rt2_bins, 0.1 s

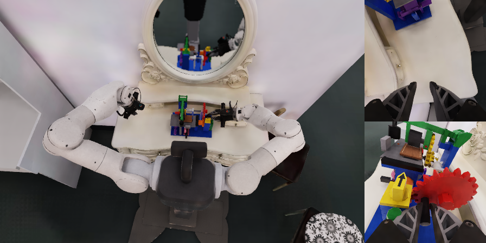R 444 -125 105, 13 87 -48, 97 0 25, 14. L 387 290 230, 19 -10 -98, -93 29 -21, 21. Camera -199 12 1242, 47 2 -88, 6 -100 1

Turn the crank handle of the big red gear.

0 129 128 127 128 128 128 218 128 128 128 128 128 128 188
